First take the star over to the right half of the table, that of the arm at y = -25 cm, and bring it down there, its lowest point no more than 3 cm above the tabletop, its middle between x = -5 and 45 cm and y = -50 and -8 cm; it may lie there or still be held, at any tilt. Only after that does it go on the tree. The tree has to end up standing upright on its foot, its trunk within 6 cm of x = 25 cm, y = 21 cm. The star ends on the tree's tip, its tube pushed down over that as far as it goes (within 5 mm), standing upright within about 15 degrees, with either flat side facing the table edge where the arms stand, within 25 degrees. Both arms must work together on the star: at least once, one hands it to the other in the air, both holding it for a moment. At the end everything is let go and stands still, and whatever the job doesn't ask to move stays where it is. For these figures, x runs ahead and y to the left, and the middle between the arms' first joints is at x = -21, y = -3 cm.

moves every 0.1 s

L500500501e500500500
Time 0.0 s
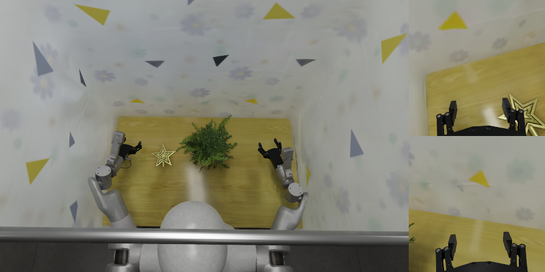C569 R579783349473524593596501528071e566780214 L419786350519557580597503475071e432782231

L502499502e499500499
L504497504502499500500e498500498
L506496506503499500500e498500497
L508497506503500501500e497499497
L509496507503499501500e495499497
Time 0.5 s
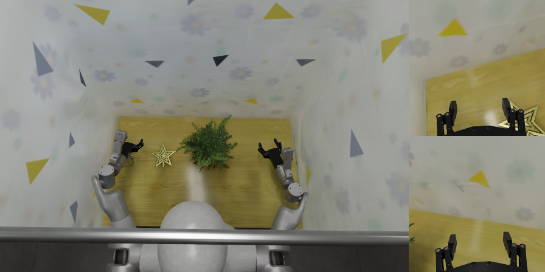C569 R579783349473524593596501528071e566780214 L421785353517554582597504477071e431781230

L511496507503498500500e494499496
L513497507503498499500e494498496
L515499506502498499500e493498495
L516501505502498499500e493498495
L517503503501498498500e493498494
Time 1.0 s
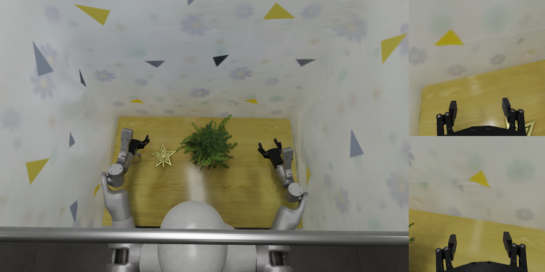C569 R579783349473524593596501528071e566780214 L428784357514549586598503482071e427781228

L517506501500497498500e492498494
L517509499499496498500e492497494
L518512496497496498500e492497494
L518515493496496498500e492497494
L518519489495496498500e492497493
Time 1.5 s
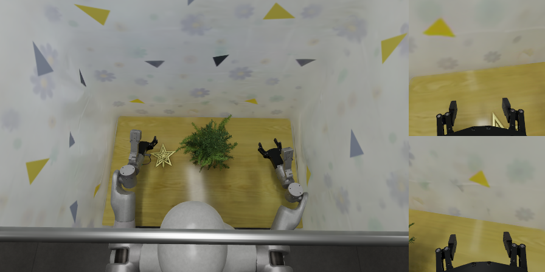C569 R579783349473524593596501528071e566780214 L437790355509552585600497491071e424779225

L517522486494496498500e491496493
L516524483492496498500e491496494
L515526480491496499500e492496494
L514527477491497500500e493497494
L513527475490497501500e493496494
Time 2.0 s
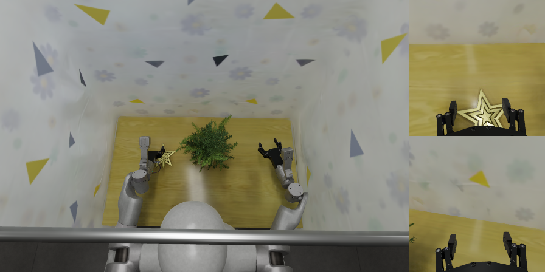C569 R579783349473524593596501528071e566780214 L444803345504565576600494500071e420777222

L511527473489497501500e493497495
L510525472490498501500e493497495
L508524472490498502500e494497495
L507522473490499503500e495497497
L506518476491500502500e495497497
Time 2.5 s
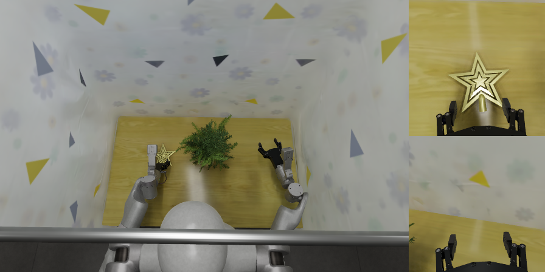C569 R579783349473524593596501528071e566780214 L448816331499578562600497505071e417776220

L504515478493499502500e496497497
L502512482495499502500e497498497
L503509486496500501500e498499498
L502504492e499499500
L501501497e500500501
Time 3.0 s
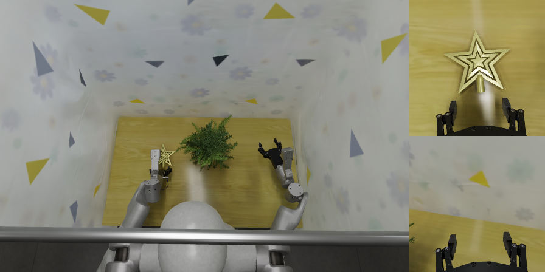C569 R579783349473524593596501528071e566780214 L450821324497583556600500506071e415775218

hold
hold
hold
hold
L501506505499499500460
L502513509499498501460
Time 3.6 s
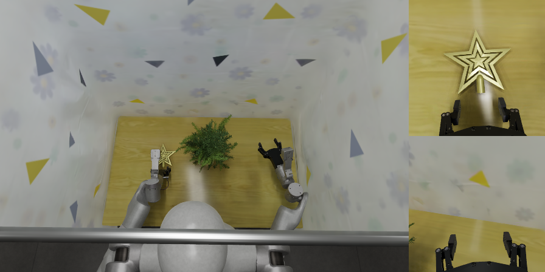C569 R579783349473524593596501528071e566780214 L450823325496583556600500507050e416775219

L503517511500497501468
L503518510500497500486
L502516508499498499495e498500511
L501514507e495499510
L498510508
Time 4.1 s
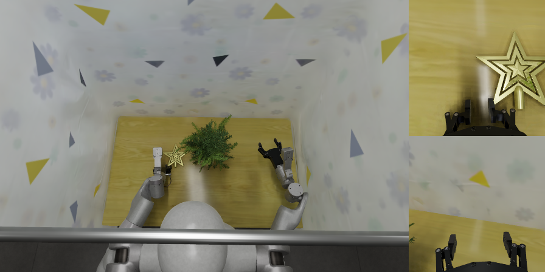C569 R579783349473524593596501528071e566780214 L451831330494583555599500511027e417777224

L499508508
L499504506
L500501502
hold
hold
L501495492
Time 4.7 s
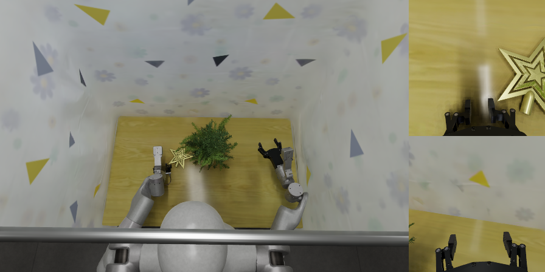C569 R579783349473524593596501528071e566780214 L450831331494583555599500511027e416776225

L503490484
L514492483500510500500
L525495486500519500500
L528498491500522501500
L530499495500524501500
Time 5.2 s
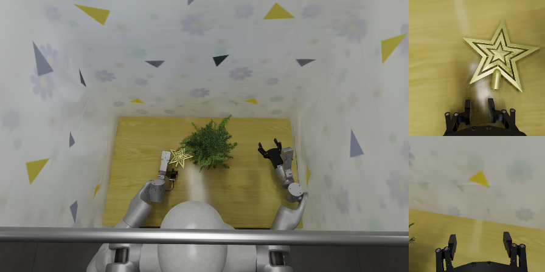C569 R579783349473524593596501528071e566780214 L462829324510583555599499484027e409773225

L523502503501517501500
L515505510501510501500
L510507513500505500500e497498521
L504506515e500499519
L502505513
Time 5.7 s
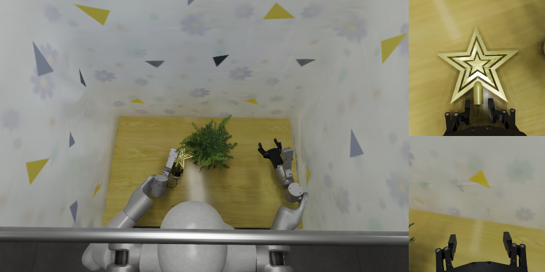C569 R579783349473524593596501528071e566780214 L468831329516583553595500470027e406771234

L504503511
L503501506
L501500502
hold
hold
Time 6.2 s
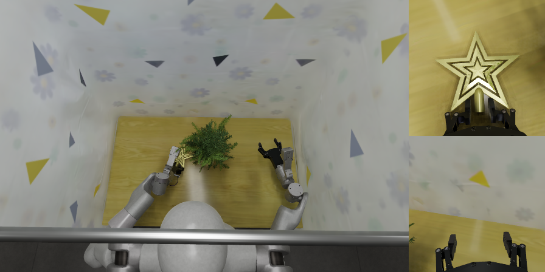C569 R579783349473524593596501528071e566780214 L468832332516583554596500470027e407772236

L500501500500500500474
L500501500500500500474
L500500500500500500485
L500500500500500500486
L500500500500500500486
R491503487500495500500 L496495499
R482506473501490500500 L492490497
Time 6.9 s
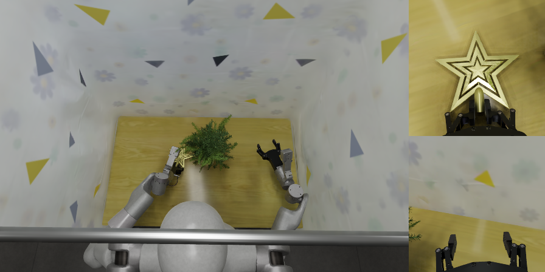C569 R576783346468523592594502533071e566779211 L468831331517583553595500470015e406771235

R476511458501485500500 L485484492504498499490
R471514449500482501500e513483460 L480482488509496498490
R470516445500482500500e514480460 L479486484513495497490
R468518444500481499500 L481490481515494496490
R466516446499481500500 L485492477515497495490
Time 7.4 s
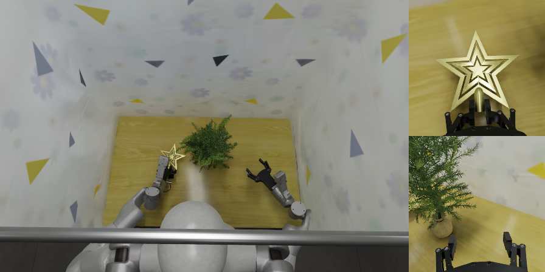C569 R560788320439519577578501562071e571771194 L459822326516567572598500478015e396762221

R465515448498482501500 L488491476516500494490
R459512453497484503495e513477473 L492491476515503494490
R453509458495486504495e516476475 L496492475513506494490
R447508463492488504492 L499492476513509494490
R444504470491491506494 L500493476512510495490
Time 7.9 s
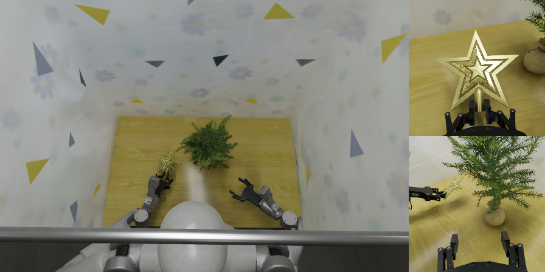C569 R537793298420520557560511580065e575763183 L457815315530541586595496468015e388749211

R440499479488495507489 L500493477512510495490
R438496486486497507492e495494492 L501492477512511494490
R436492493486499508487e492499497 L501492477512511495490
R437492495485500508491 L501492478513510495490
R436489499486501508487 L502492479513510494490
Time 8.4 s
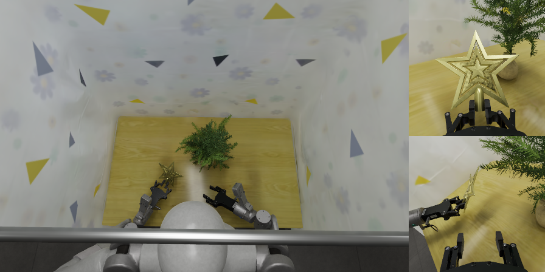C569 R505792292416525549555540574047e569762181 L459809304551514585586497449015e386745209

R436488501486501508491 L502491479512510494490
R447488502488501508490 L501492482511509495490
R458490503491501506494e491509509 L501492484510508495490
R478494502496501503500e502505506 L500496492506504498490
R493497499
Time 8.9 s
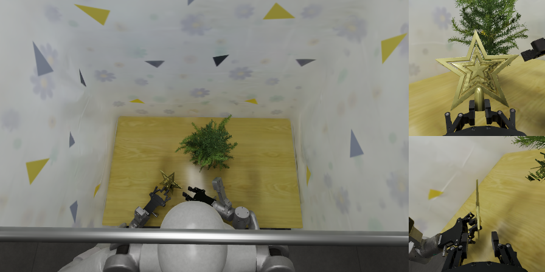C569 R484789292415526546552556565036e561766184 L460805296562497578578500438015e387747209

hold
hold
R492503505500500500494
R485505509500500500494
R480505513500500500490
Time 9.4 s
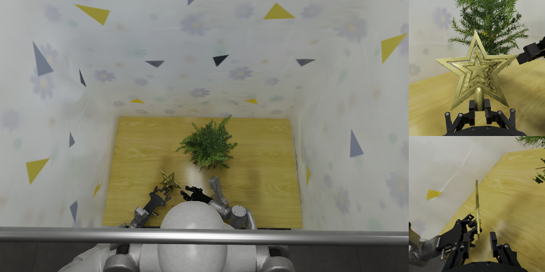C569 R480790294415526546552556565030e560768186 L460805296562497578578501438015e387747209

R478505515500500501492e503516522
R478504514500499501490e507516524
R481507511501498499493
R489503508500499500478
R496499504500500500481
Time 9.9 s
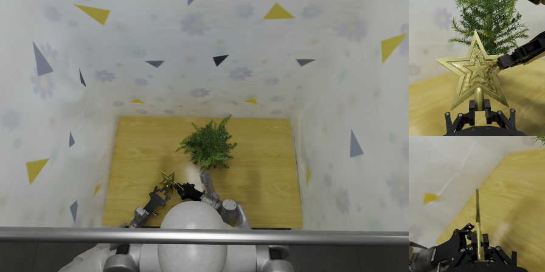C569 R472793299414526545551557565007e559773194 L460805297562497578579501438015e387747209

R499499501500500500492
hold
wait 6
L500500500500500500522
L500500500500500500522
L500500500500500500518
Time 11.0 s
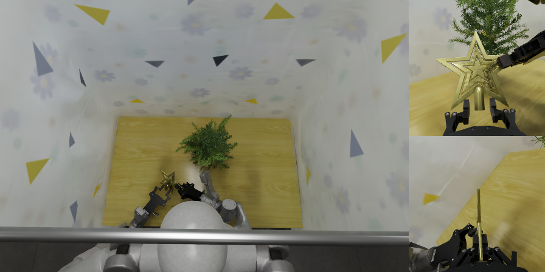C569 R472792299415526545551557565005e559774195 L460805297562497579579501438033e387747209

L500500500500500500505
hold
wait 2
L496505494
L491509488
R513502496503501498496 L496514491499501500500
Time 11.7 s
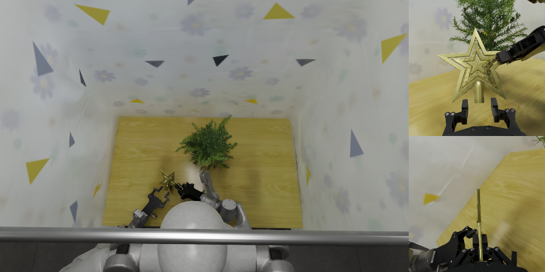C569 R473792299415525545551556565005e560773194 L458807294562496578578501438036e388748208

R526504493505501496496e532492492 L504516497
R543509486506501493496e545484484 L516509510499501500500
R555511482509500490496 L525504518
R559514479510500489496 L529499522500501500500e515519500
R560516479509501489496 L529500521e516520501
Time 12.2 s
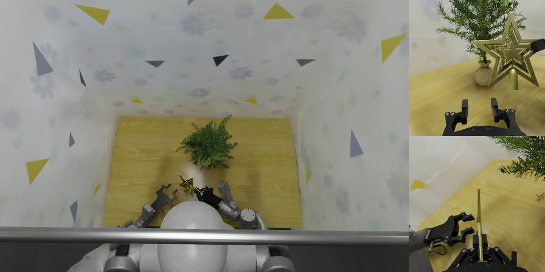C569 R497795294419527552559537572005e578763185 L469812300564499577577500436036e393755209

R560518480509501489496 L527499523500501500500
R559519482510501488496 L528500523
R559523484510501488496 L529499523
R559524484510501488496 L529500522500501500500
R554525487509501489496 L528501521
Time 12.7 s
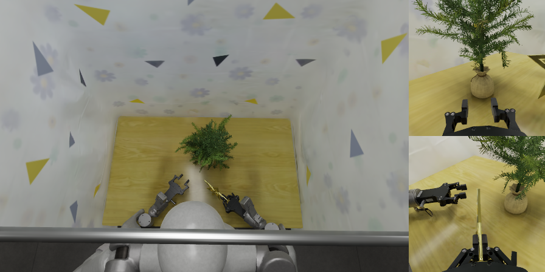C569 R527803288426529560565508576005e589748177 L483812312565500576576500435036e401764214

R548525488507501490496 L528501522500502500500
R528524493504501494496e497501499 L527501520
R510523496e494509503 L525501520500501500500
R502512501 L515501511
R501503502 L504499504
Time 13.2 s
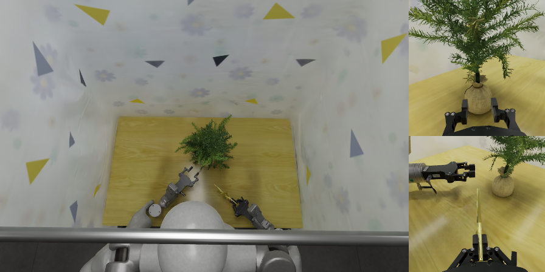C569 R537812285428531562565500576005e588748177 L494813320567499574574500433036e408771220

hold
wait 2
L506502507
L513502514
L520500521
L523500525
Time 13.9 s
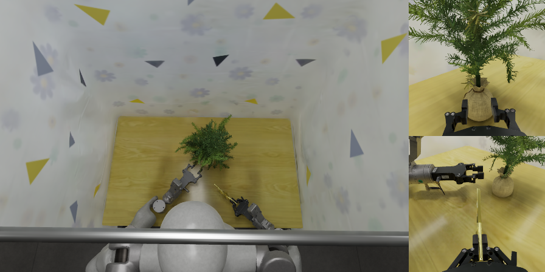C569 R537812285428531562565500576005e588748177 L499814326567500574574500433036e412774224

L523499524
L521499522
L518500519
L516499518
L515499516
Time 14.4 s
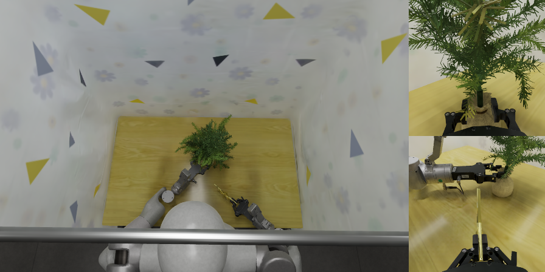C569 R537812285428531562565500576005e588748177 L508814337567500574574500433036e420778232

L514499514
L508499508
L503499502
hold
hold
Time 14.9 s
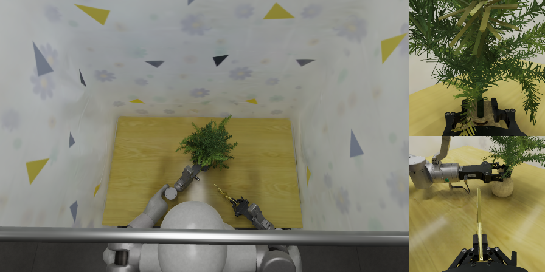C569 R537812285428531562565500576005e588748177 L511814340567500574574500433036e423779235

L500500500500500501464
L500500500500500501464
L500499500500500500477
L500500500500500500483
L500500500500500500483
L500500500500500500483
L497492501
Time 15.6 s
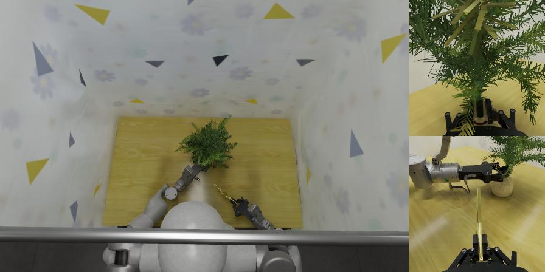C569 R537812285428531562565500576005e588748177 L511814339567501574574500433018e422779234

L494484501
L474485504501495499490
L457489508501491499490
L447496508500489500490
L447495508501489499490
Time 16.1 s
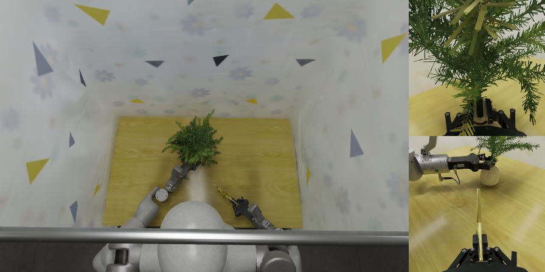C569 R537812285428531562565500576005e588748177 L493811341557502582582500443018e414776229

L447496507501489499490
L446497507501488500490
R496487508500498501496 L446496507501489500490
R493475516500497501496 L447496508501489500490
R489459526502495500496 L446496508501489500490
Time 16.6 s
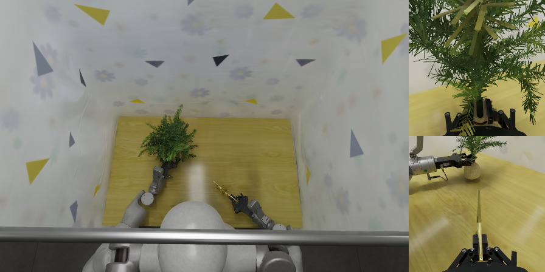C569 R535806290426531560564501577005e591749179 L464811344539502592592500461018e408771223

R486450530502494501496 L447496507501489500490
R484445533503494501496 L457500506501491500490
R485446533503494501496 L469504505501494500490
R483445533503493501496 L483508503
R481445533503493500496 L492508502
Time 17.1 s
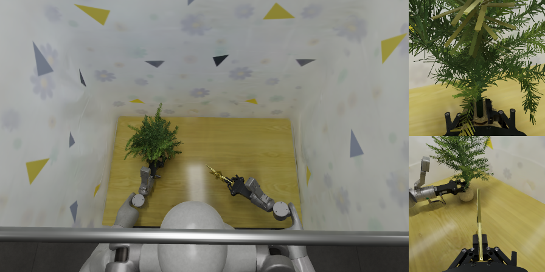C569 R527780306420528553556503583005e598756193 L448814346529502596596500471018e405770221

R477445532503492500496 L498503503502500499523
R474446530503492500496 L499501502501500500523
R470446529504492499496e507523566 L499501501500500500519
R467447528504492499496e502520573 L500500500500500500505
R462446525503491500496 L496500489
